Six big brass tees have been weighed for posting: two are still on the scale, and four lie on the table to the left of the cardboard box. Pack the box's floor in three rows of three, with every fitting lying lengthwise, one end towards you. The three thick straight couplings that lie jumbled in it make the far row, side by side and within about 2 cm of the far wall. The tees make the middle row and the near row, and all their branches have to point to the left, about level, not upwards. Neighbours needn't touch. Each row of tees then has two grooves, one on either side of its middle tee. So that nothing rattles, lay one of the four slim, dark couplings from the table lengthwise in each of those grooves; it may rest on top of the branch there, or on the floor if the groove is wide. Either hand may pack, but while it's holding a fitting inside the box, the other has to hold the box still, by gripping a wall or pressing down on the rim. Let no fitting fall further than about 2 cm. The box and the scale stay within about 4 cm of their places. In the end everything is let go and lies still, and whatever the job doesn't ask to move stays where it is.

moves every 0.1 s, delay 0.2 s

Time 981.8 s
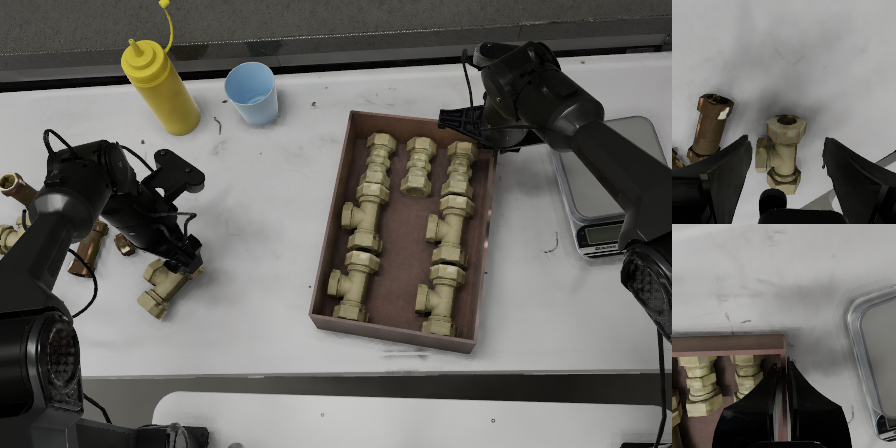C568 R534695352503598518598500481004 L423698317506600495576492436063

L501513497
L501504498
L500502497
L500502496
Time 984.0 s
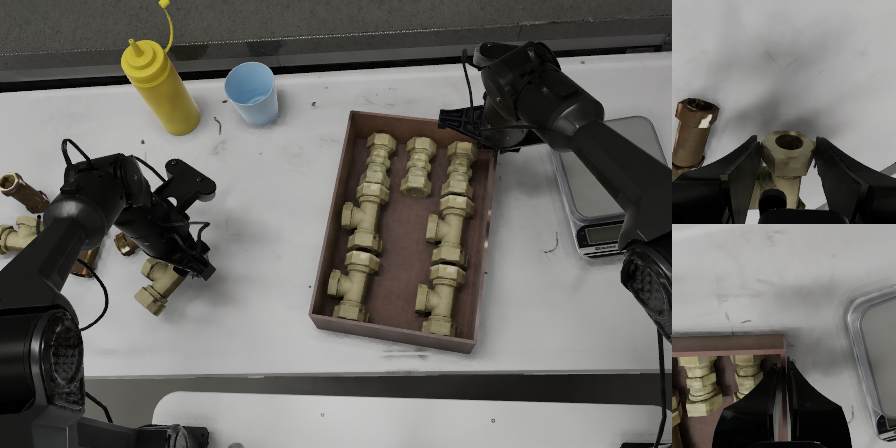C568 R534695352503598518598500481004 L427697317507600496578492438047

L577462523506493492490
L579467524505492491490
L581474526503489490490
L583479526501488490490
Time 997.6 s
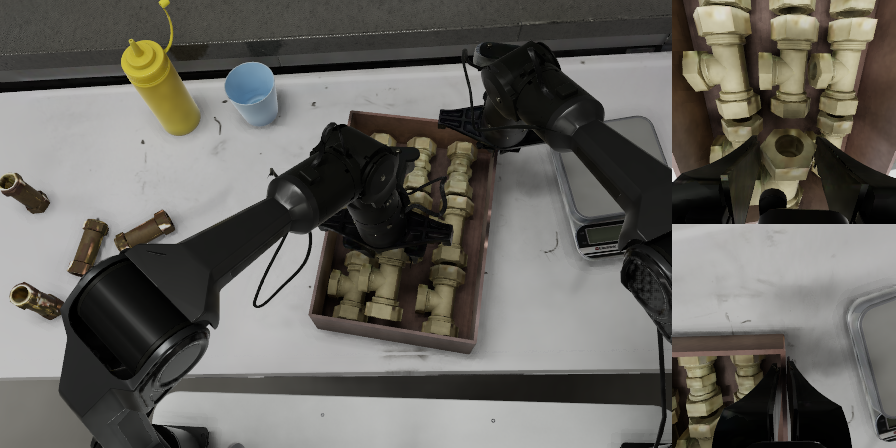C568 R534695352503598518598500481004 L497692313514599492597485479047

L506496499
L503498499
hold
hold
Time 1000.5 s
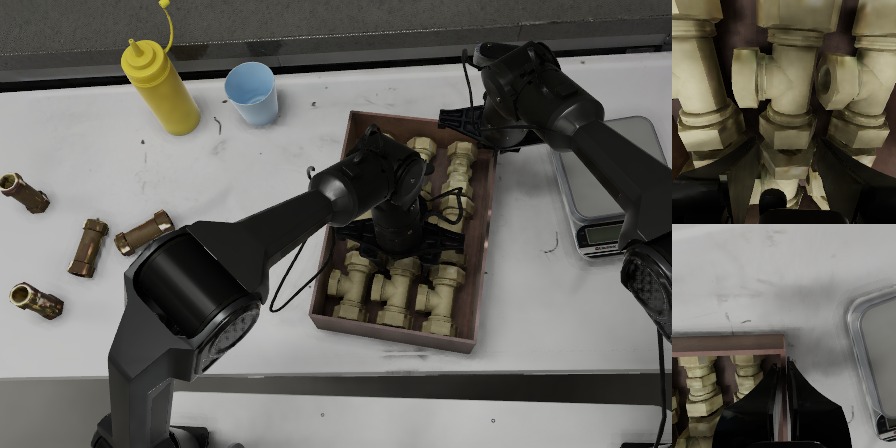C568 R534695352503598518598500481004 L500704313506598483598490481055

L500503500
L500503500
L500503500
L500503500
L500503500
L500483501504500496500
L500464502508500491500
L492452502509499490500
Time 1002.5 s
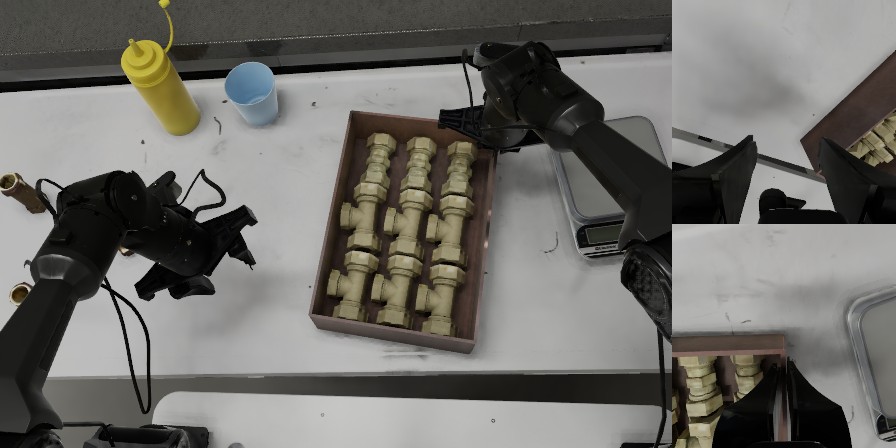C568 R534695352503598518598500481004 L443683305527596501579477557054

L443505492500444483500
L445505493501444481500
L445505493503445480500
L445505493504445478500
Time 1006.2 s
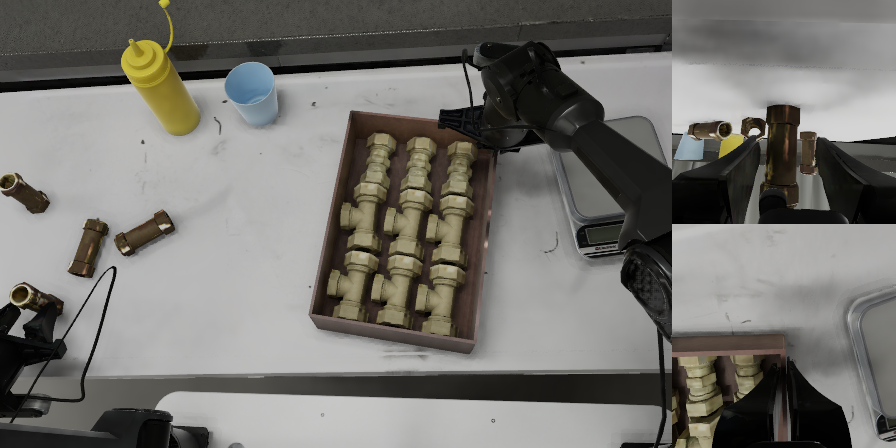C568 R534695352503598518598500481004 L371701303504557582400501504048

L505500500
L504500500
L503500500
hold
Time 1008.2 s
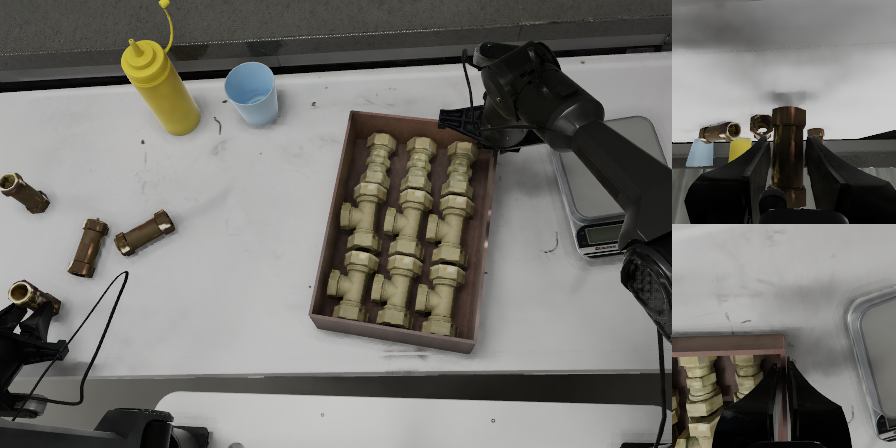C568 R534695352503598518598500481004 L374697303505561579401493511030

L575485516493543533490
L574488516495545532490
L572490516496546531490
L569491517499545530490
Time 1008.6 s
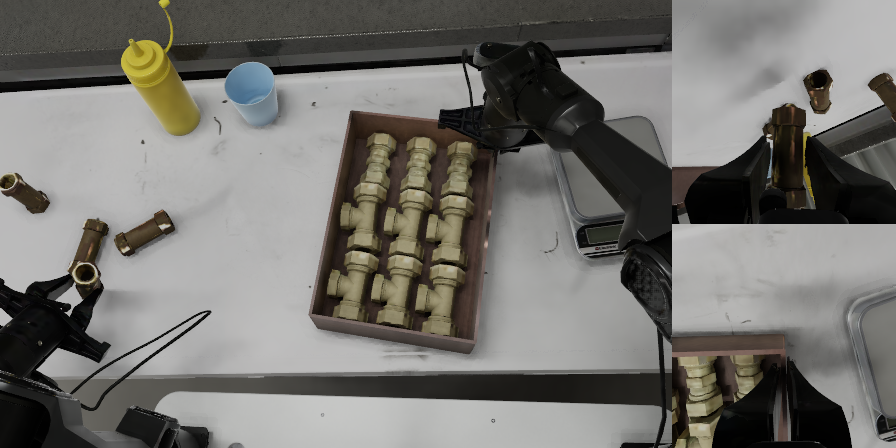C568 R534695352503598518598500481004 L398690307516570570424463554030

L566491518501545529490
L563491519503542528490
L560490522506540528490
L559487528510537529490
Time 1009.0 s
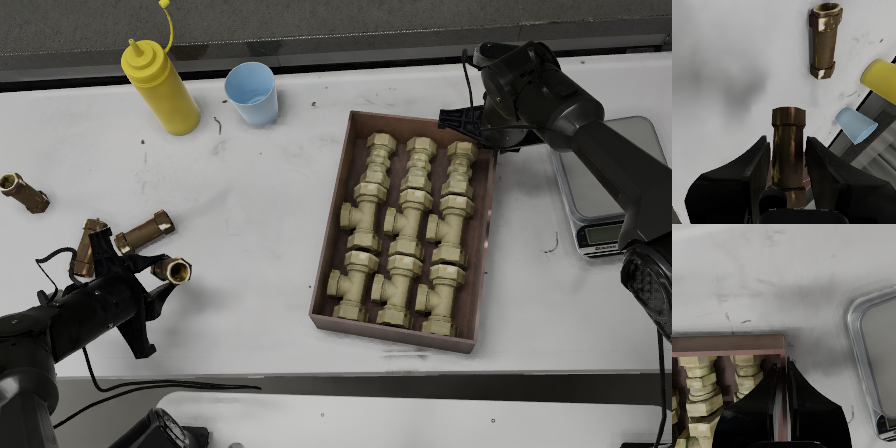C568 R534695352503598518598500481004 L427687309531578555484447584030

L560485534514536529490
L561483538518533528490
L563482542520531526490
L569481545522531524490
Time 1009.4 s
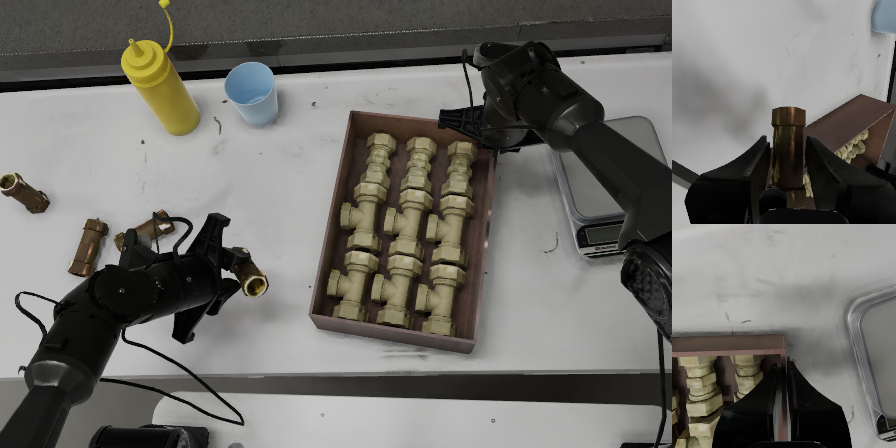C568 R534695352503598518598500481004 L451686309534586539545449573030

L578479548524532522490
L587478548526533520490
L593478544525534519490
L594482539523535519490
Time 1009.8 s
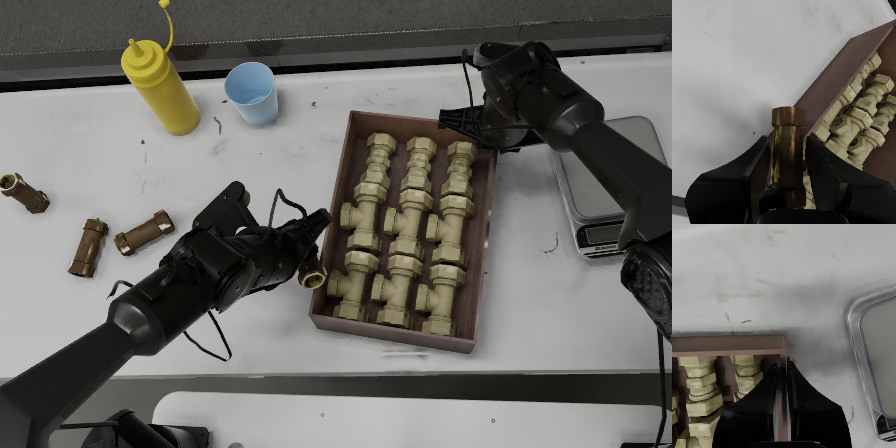C568 R534695352503598518598500481004 L471686315520590538583464542031

L596487534521536519490
L580493530520532519490
L566497526519530519490
L544492521515521510490
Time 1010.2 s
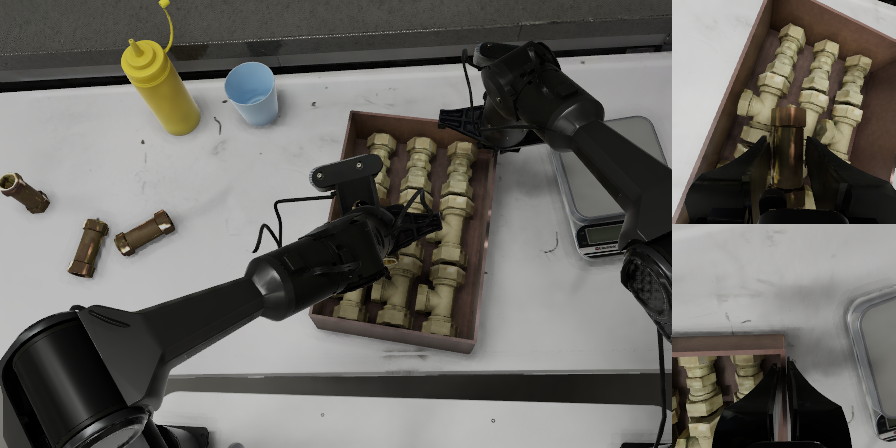C568 R534695352503598518598500481004 L499688323508588547599490501030

L529485517512514502490
L521479515510509496490
L518476514509507494490
L519476514508507493490
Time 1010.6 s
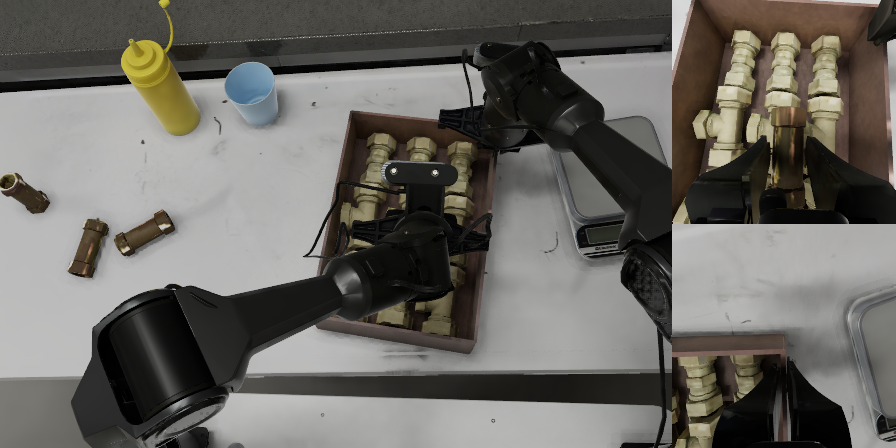C568 R534695352503598518598500481004 L505692324503586551599504487030

L519477514508507493490
L516479512507506494490
L512484508505505495490
L508489504503503496490
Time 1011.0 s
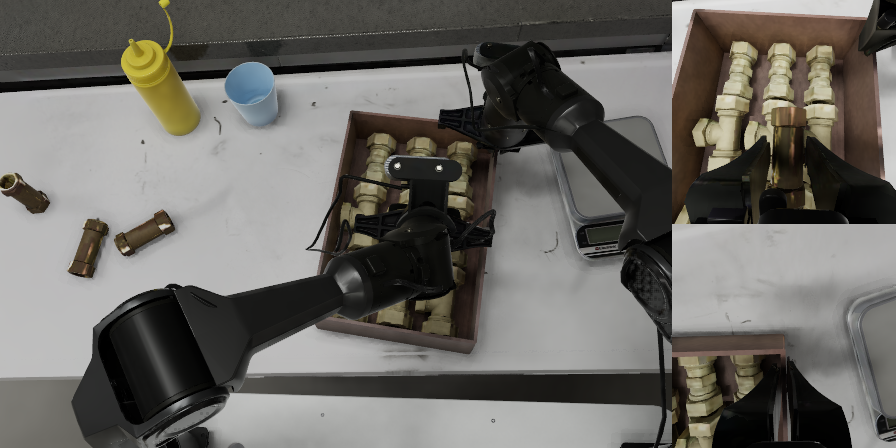C568 R534695352503598518598500481004 L507690326505584554599503485030

L505494502502502498490
L502497501
hold
hold
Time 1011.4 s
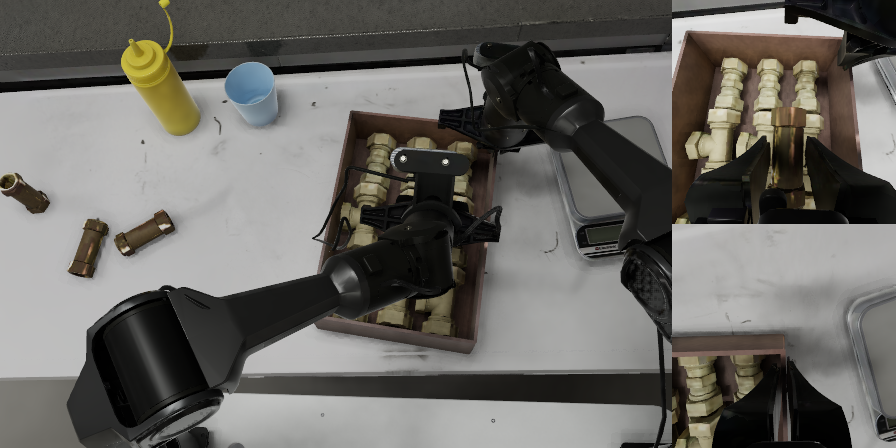C568 R534695352503598518598500481004 L510687327510582557598501481030

hold
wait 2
L501515500
L501529500
L500535500
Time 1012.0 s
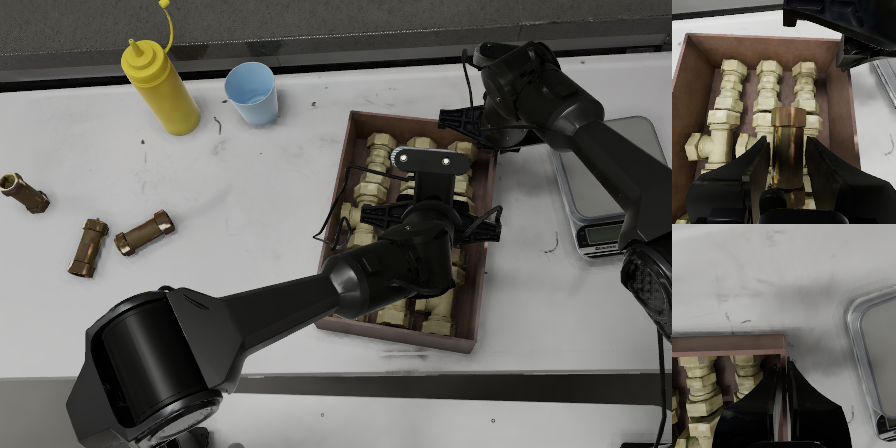C568 R534695352503598518598500481004 L510686328511581557598500481030

L498537498
L497526498498498501490
L496516498
L495510498
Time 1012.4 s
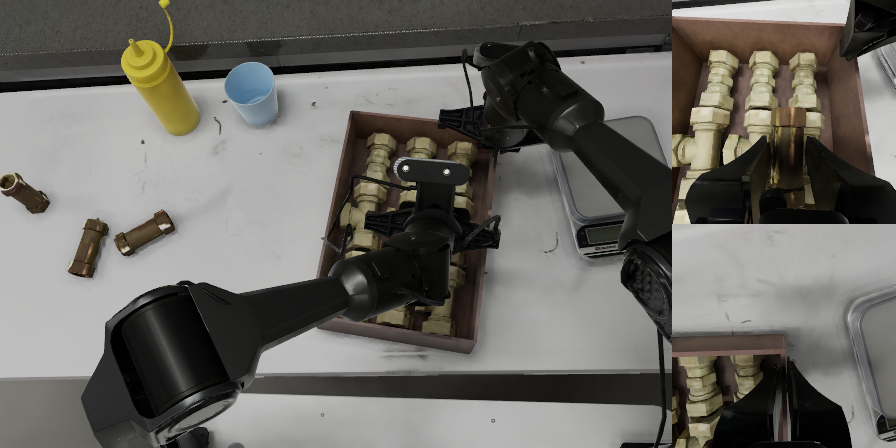C568 R534695352503598518598500481004 L511694328513581558598499480030

L495509498498499502490
L494509498498499503490
L494509498498499503490
L495508498498499502490
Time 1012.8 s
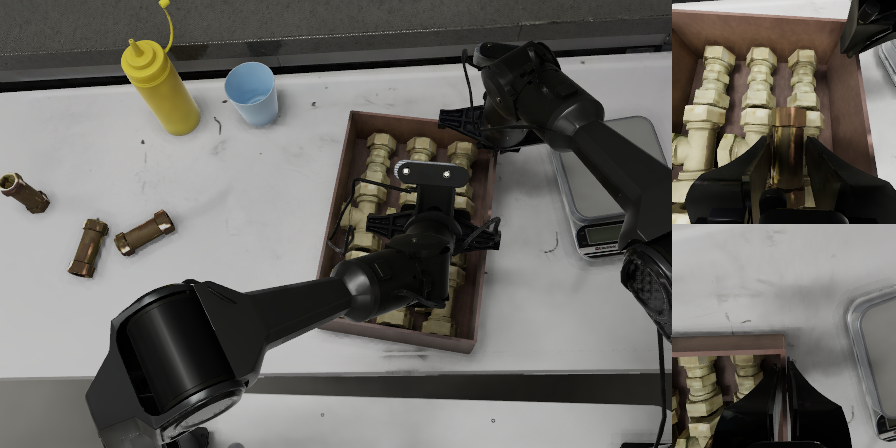C568 R534695352503598518598500481004 L511695328513581558598498480030

L495506498
L497503498
L498502499
L498502499
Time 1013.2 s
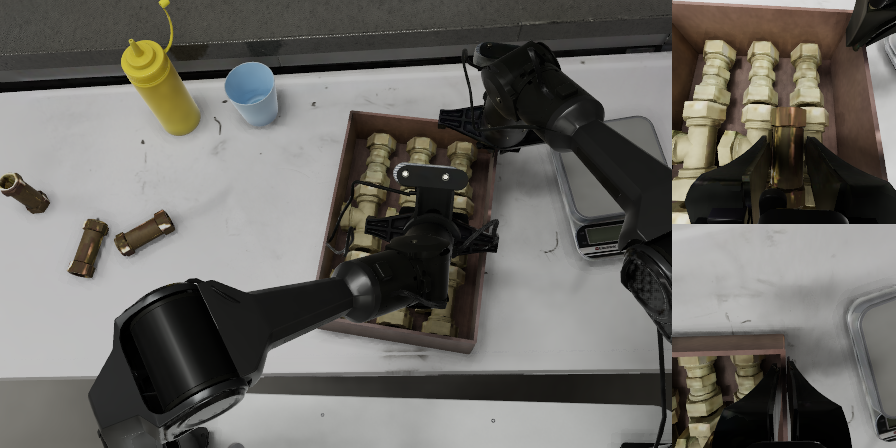C568 R534695352503598518598500481004 L511697328512581557598499480030

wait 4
L499501500500500500514
L499501500500500500507
hold
hold
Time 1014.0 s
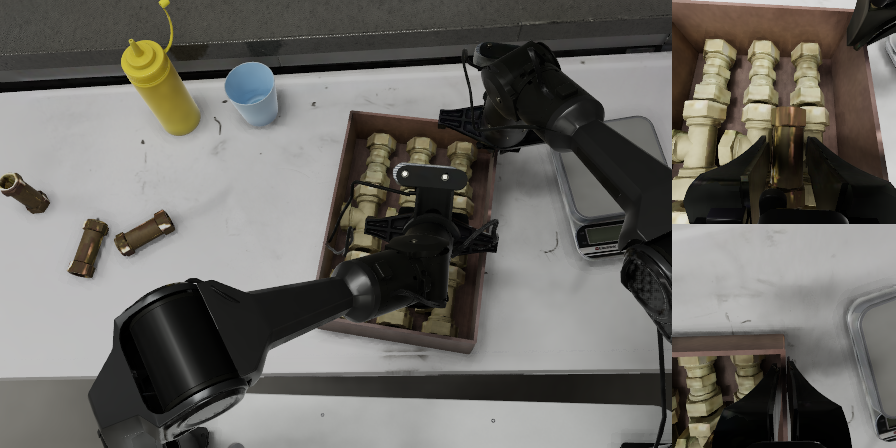C568 R534695352503598518598500481004 L510697327512582556598499481035

L501498501
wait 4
L498485495500502502500
L496471489499504504500
L477466491496512510500
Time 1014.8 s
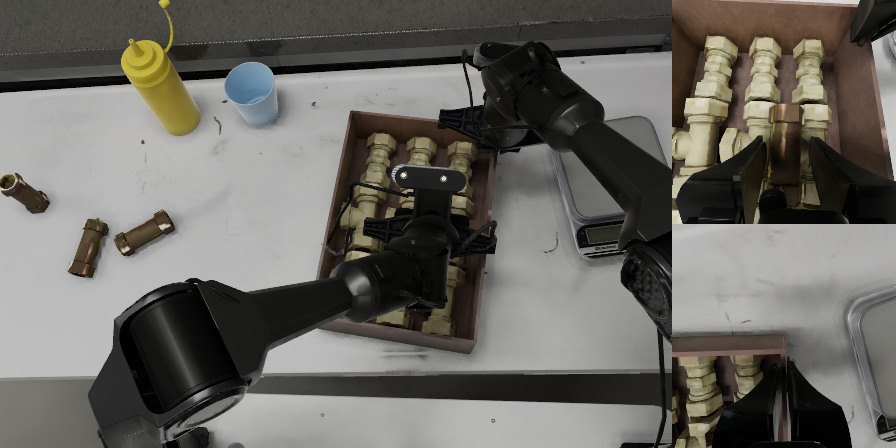C568 R534695352503598518598500481004 L510697327512582556598499480037

L460467494494518516500
L438479498491522520500
L421490498488521522500
L414498497486520520500
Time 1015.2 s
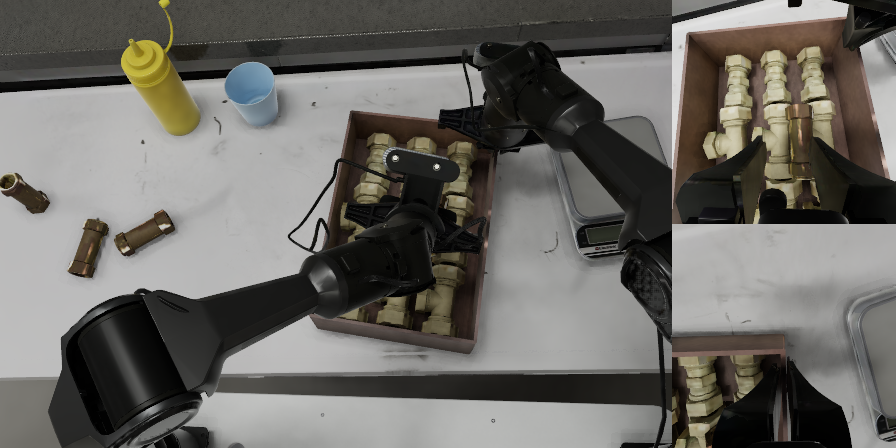C568 R534695352503598518598500481004 L502686326510585552594509468037

L415501497486518516500
L416505497485516512500
L417507497485514510500
L418510496484512507500
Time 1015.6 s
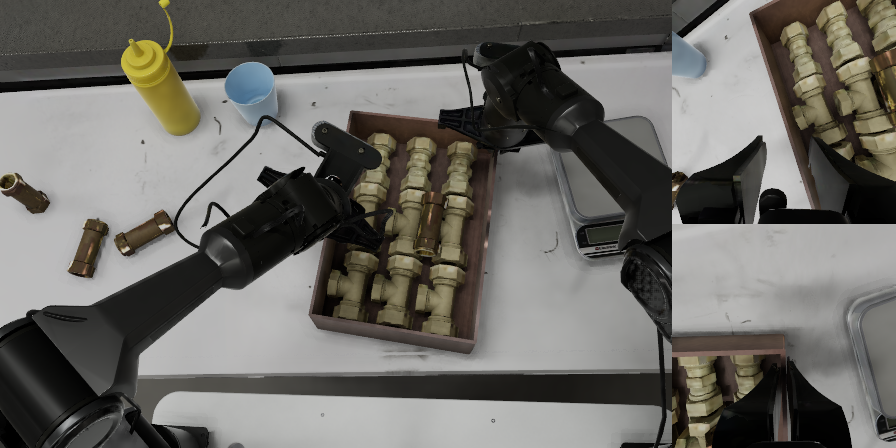C568 R534695352503598518598500481004 L469683328498593537580523445037

L419511496484511504500
L420513496485510501500
L421514496485510498500
L424517496486512496500
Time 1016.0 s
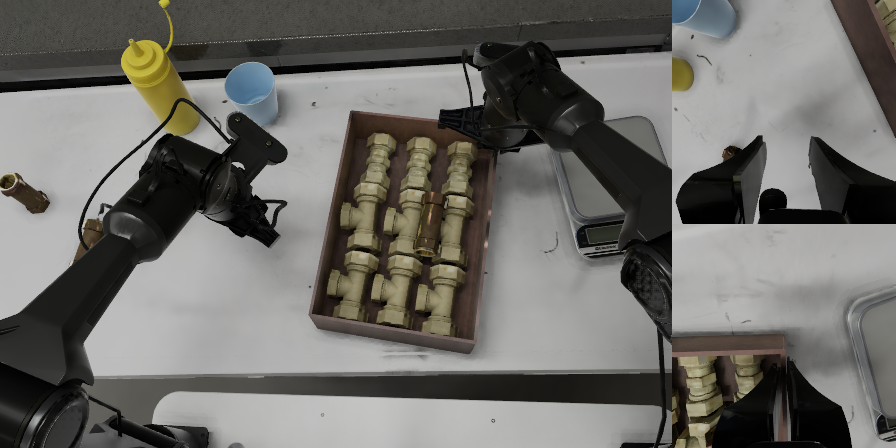C568 R534695352503598518598500481004 L442683329494597524572521434037

L427520498487513493500
L441522500490518491500
L453524501492522489500
L477519501494516491500
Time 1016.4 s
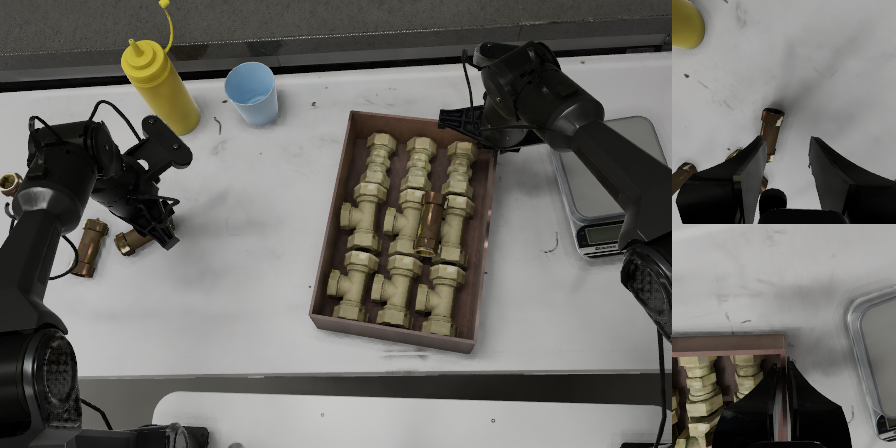C568 R534695352503598518598500481004 L414687329497599511563511423037

L495513501496508493500
L507508501498502494500
L510506501499499494500
L510506501499499494500
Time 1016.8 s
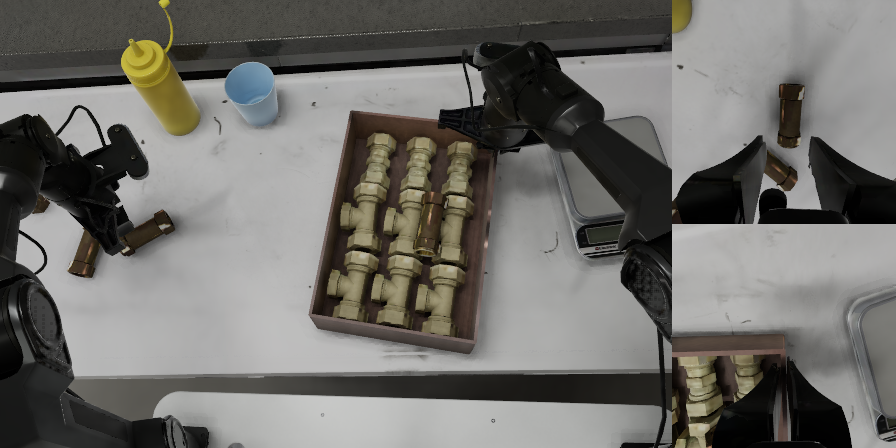C568 R534695352503598518598500481004 L403691330502600506549504413037

L509506501498498495500
L507505500498499496500
L505503500499499497500
L503501500
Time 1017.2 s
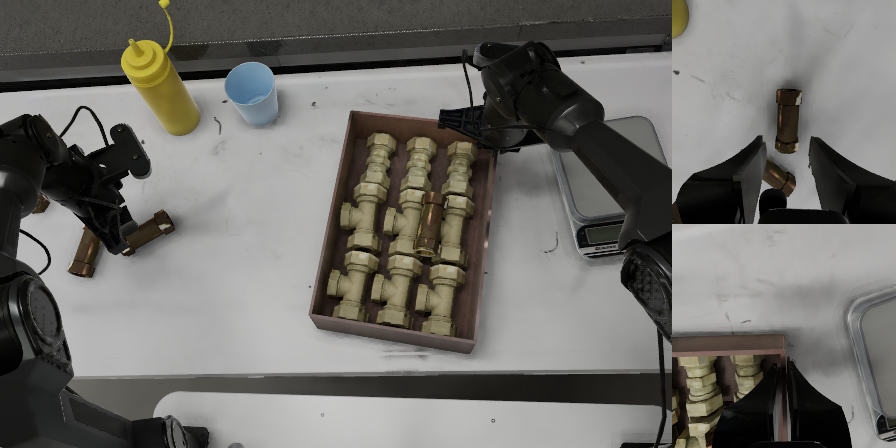C568 R534695352503598518598500481004 L404692330505600506550502413037

hold
hold
hold
hold
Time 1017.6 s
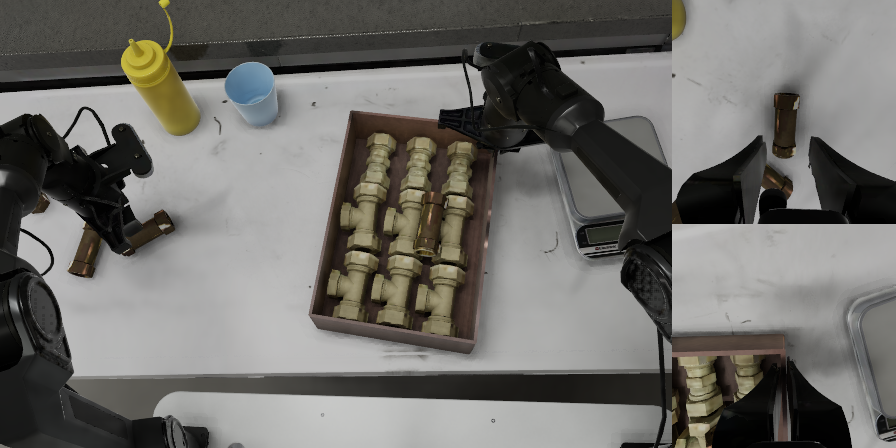C568 R534695352503598518598500481004 L405692330507600505551501414037

L500522500500500500510
L499543500500501500510
L500550501500501500506
L500545503
L500526503
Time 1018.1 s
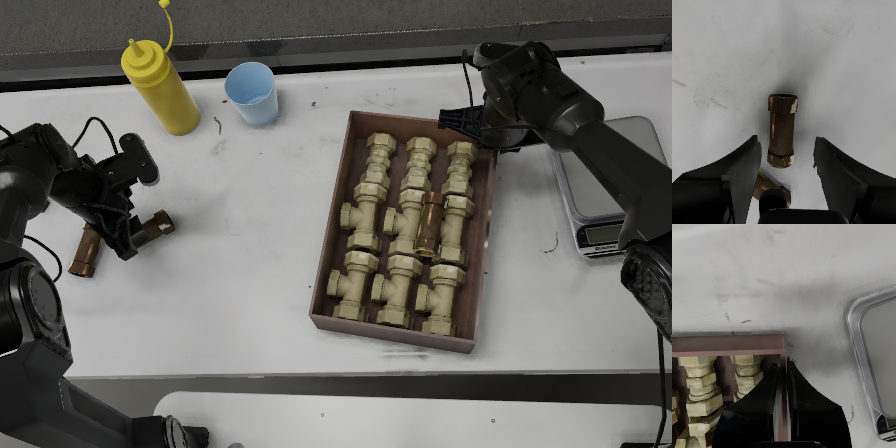C568 R534695352503598518598500481004 L405700329508600503550499413047

L500512502
L501504501
hold
hold
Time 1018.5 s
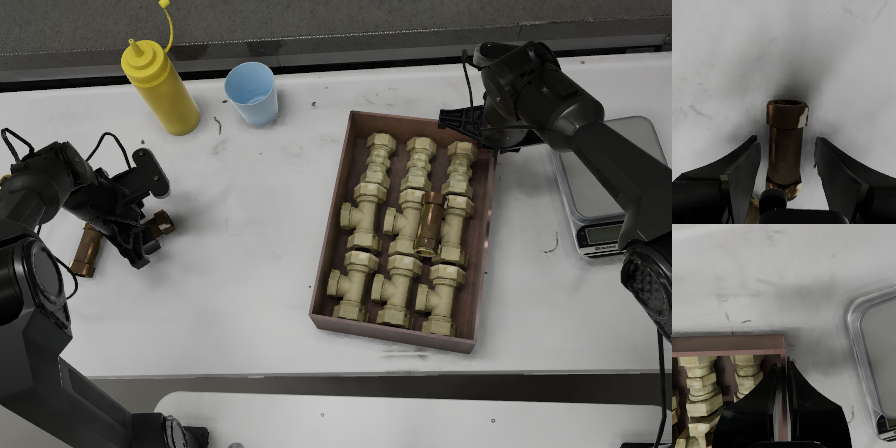C568 R534695352503598518598500481004 L405708330508600504550499414047

hold
hold
hold
hold
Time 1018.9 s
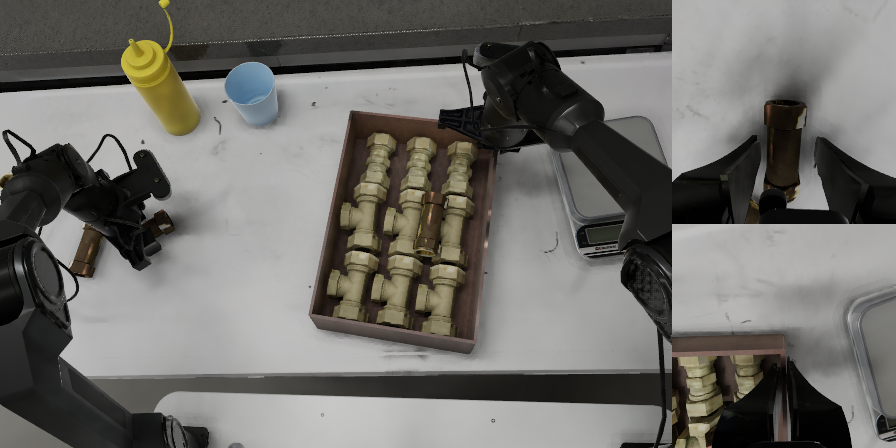C568 R534695352503598518598500481004 L405709329508600504550499413047

hold
hold
L500499500500500501460
L499499500500500501460
L500499500500500500468
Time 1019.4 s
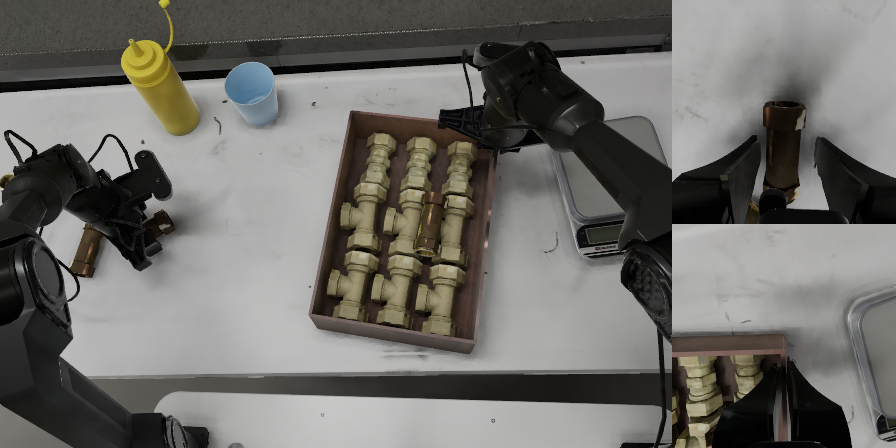C568 R534695352503598518598500481004 L405709329508600504550500413033

L499499500500500500470
L499499500500500500470
L499499500500500501470
hold
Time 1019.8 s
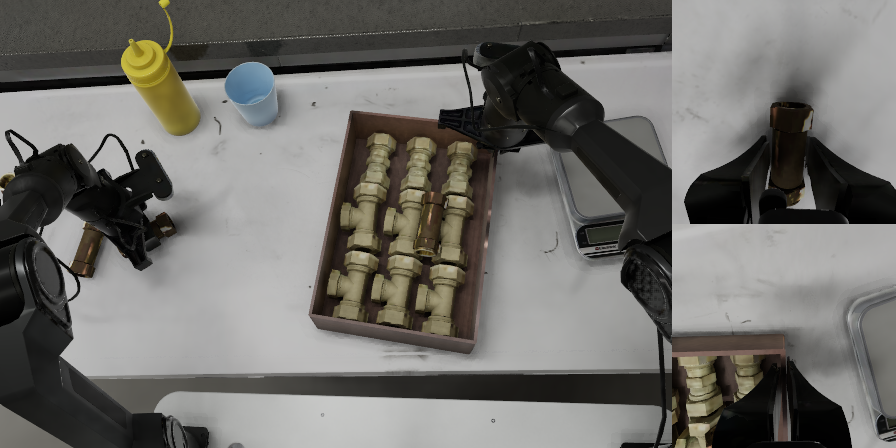C568 R534695352503598518598500481004 L406709329508600504550500413031

hold
L503485500500495500490
L507471500500491500490
L531464501499485500490
L554463504499481501490
L572467505499481500490
L578470505500482500490
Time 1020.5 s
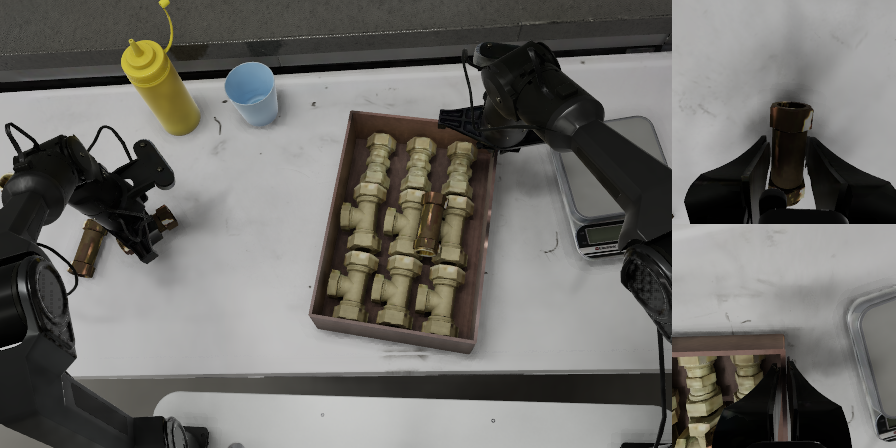C568 R534695352503598518598500481004 L414700329506600505561500420031

L580473504500484500490
L580474505501484500490
L580476505501484499490
L580477505502483499490
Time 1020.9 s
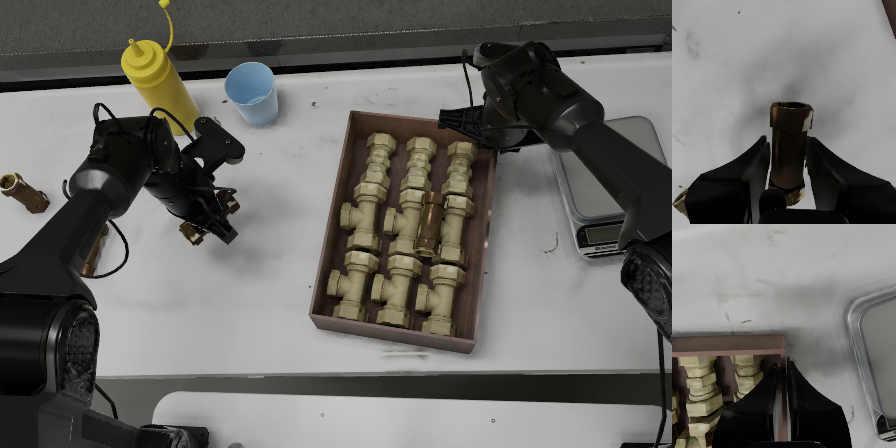C568 R534695352503598518598500481004 L438693329504600505572500431031

L581481506502481498490
L581485506502479498490
L579490506503476497490
L578493506503474496490
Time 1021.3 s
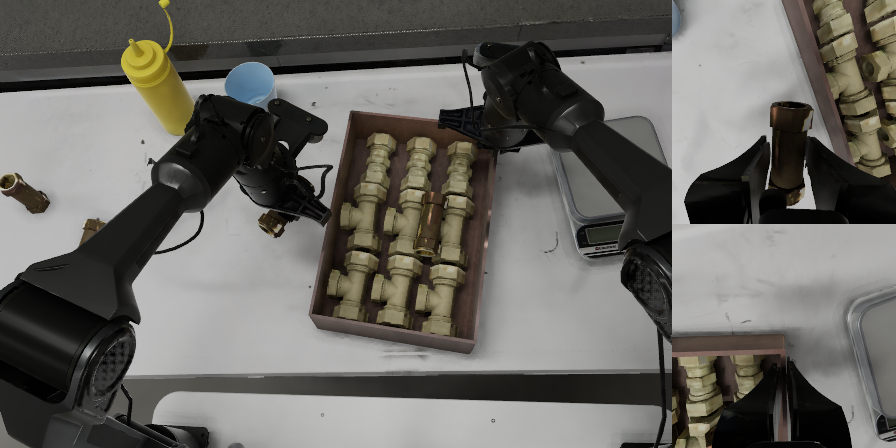C568 R534695352503598518598500481004 L466686329505600507583500445031

L563503507502471497490
L549511506501470497490
L526508506502479499490
L511501506503489499490
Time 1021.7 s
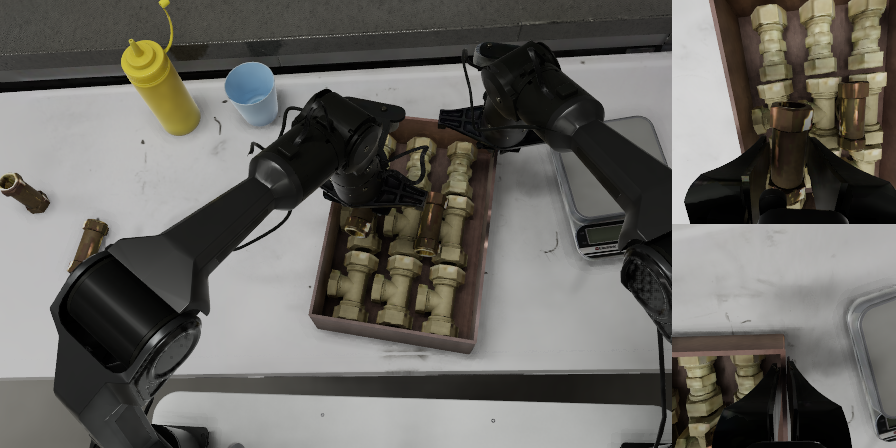C568 R534695352503598518598500481004 L490687328505599509595498470031

L504493508504496499490
L503491509504499499490
L502491510504499499490
L501492509504500499490
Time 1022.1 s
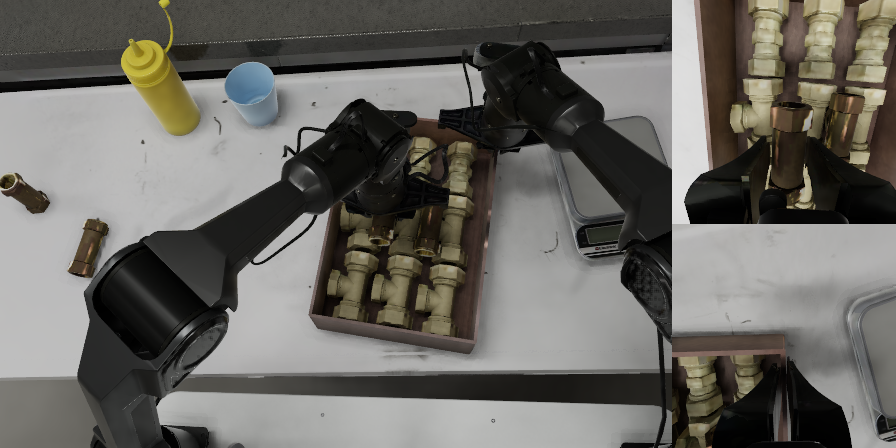C568 R534695352503598518598500481004 L494690328503600508599499484031

L500493506503500499490
L501495504
L501496503
L501496502
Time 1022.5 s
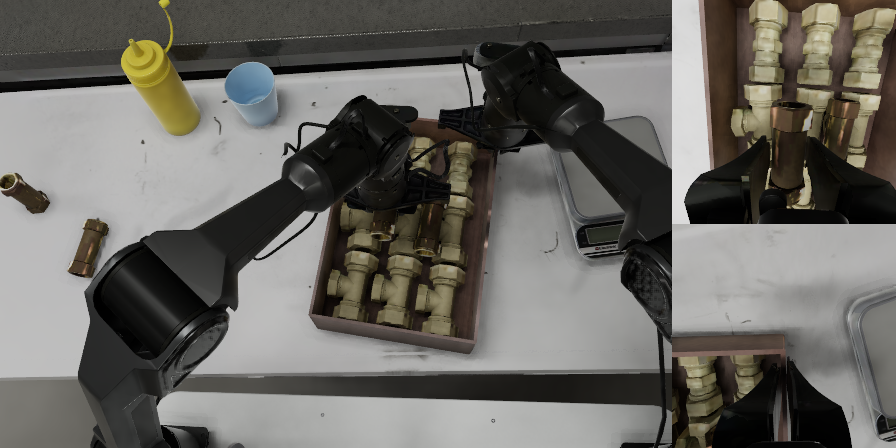C568 R534695352503598518598500481004 L495689329503599510599499484031

L501497501
L501498501
L500498501
hold
hold
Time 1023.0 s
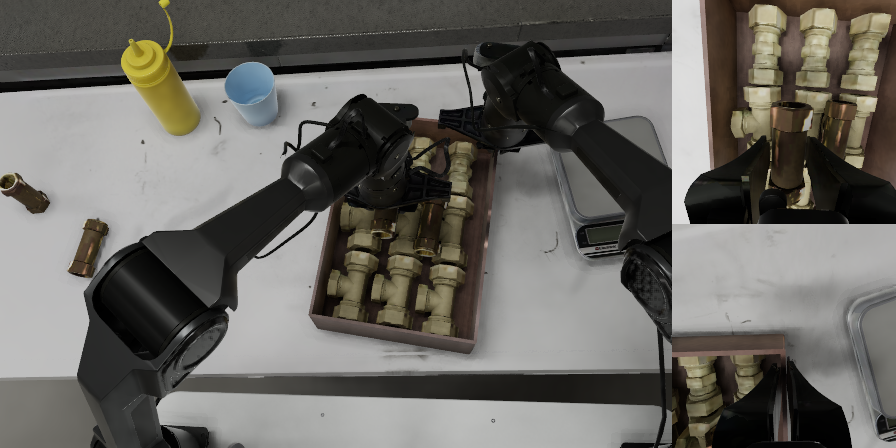C568 R534695352503598518598500481004 L495689329503599511599498484031

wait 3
L500514500498500502490
L500528501497500503490
L500536500497500503490
L499539499497500502490
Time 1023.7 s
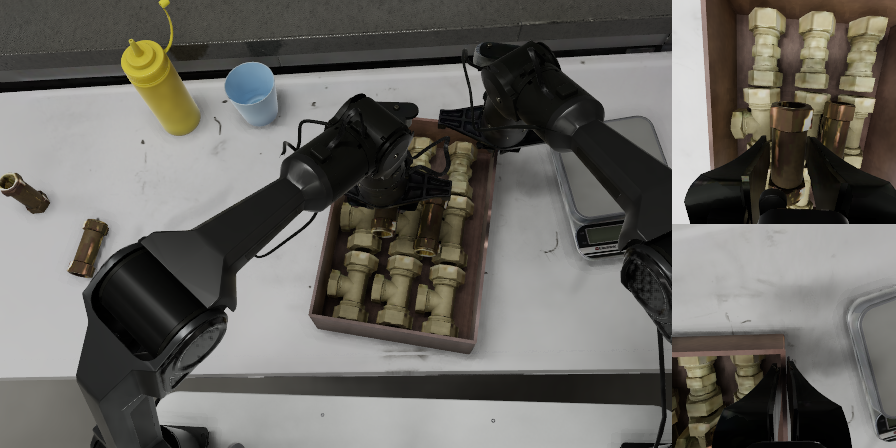C568 R534695352503598518598500481004 L495689330504599511599498484031

L498528497
L498517497
L498509497
L498508497
